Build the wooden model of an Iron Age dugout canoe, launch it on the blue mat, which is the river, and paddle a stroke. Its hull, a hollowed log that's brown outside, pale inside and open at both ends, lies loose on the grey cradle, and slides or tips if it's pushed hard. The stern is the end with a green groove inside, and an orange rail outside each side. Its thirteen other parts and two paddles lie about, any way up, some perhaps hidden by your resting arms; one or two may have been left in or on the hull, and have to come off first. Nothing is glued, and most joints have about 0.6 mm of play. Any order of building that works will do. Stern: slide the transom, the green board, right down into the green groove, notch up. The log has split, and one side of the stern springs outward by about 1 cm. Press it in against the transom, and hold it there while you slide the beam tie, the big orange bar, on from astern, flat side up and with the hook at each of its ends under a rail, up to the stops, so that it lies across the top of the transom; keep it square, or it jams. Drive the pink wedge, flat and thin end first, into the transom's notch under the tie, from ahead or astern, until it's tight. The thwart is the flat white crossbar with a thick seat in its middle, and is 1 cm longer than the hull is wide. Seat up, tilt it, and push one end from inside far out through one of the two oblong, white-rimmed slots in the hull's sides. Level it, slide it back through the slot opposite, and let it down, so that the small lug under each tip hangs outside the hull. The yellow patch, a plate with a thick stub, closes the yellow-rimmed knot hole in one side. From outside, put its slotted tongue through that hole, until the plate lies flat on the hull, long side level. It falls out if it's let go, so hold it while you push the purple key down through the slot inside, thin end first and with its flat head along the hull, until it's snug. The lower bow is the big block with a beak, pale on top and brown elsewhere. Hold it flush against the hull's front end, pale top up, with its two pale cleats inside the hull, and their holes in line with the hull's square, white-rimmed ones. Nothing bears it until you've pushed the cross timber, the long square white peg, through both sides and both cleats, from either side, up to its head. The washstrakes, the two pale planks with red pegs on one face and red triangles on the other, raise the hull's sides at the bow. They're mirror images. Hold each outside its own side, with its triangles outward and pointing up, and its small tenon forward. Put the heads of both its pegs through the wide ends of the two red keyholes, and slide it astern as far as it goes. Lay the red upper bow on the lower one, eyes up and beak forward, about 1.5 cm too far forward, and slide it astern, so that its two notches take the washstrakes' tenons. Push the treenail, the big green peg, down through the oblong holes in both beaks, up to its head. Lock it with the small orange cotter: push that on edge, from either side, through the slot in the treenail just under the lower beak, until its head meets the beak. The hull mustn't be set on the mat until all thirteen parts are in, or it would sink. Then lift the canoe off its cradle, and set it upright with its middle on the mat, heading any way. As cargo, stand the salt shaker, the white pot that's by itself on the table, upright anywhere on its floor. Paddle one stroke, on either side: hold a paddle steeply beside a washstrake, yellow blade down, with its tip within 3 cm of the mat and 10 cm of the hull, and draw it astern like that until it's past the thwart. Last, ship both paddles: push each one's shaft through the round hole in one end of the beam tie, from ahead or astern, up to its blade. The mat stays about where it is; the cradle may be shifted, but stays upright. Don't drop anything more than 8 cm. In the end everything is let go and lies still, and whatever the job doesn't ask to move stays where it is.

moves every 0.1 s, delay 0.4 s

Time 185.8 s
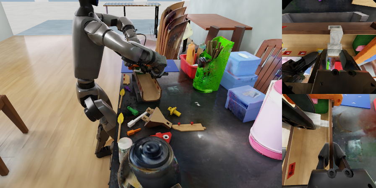C532 R517608463486574566598501519008e493550405 L505604473531595506482500598028e476546509

hold
hold
L499501500
hold
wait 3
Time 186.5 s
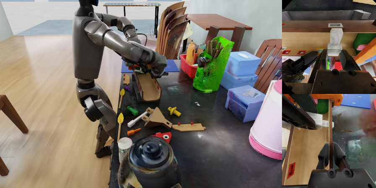C532 R517608463486574566598501519008e493550405 L506605473531595506482500598028e476546509

hold
L500501501
L502501501
L504501501
L505501501
L505501501
L505501501
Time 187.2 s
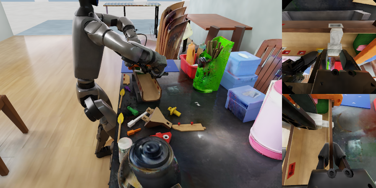C532 R517608463486574566598501519008e493550405 L506605473531595506481500598028e476546509

L505501502
L505501502
L505501502
L506501502
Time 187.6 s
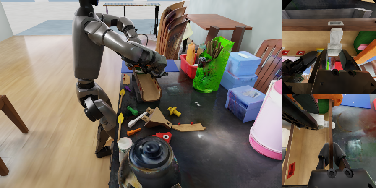C532 R517608463486574566598501519008e493550405 L507605473531595506482499598028e476546508

L504501502501499495490
L503502501502499491490
L502502501502500488490
L502502501503500488490
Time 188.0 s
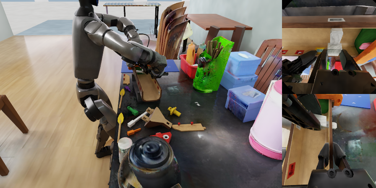C532 R517608463486574566598501519008e493550405 L509606473531595506482500598028e476546508

L502501501503500488490
L502501501503500488490
L502500501501500491490
L502500501501500495490
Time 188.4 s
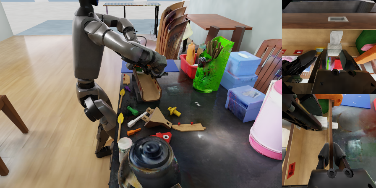C532 R517608463486574566598501519008e493550405 L509607473539592508481500598028e476548508

hold
hold
hold
hold
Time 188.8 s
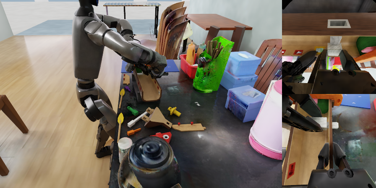C532 R517608463486574566598501519008e493550405 L509607473549587510481500598028e475549508

L500499500
hold
hold
hold
hold
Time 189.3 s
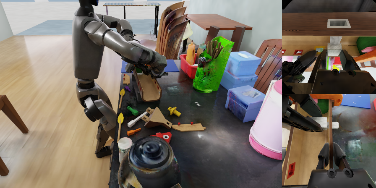C532 R517608463486574566598501519008e493550405 L510607474550586510481500598028e475550508

hold
L498499500
L497500499
L496500499
L496500499
L495501499
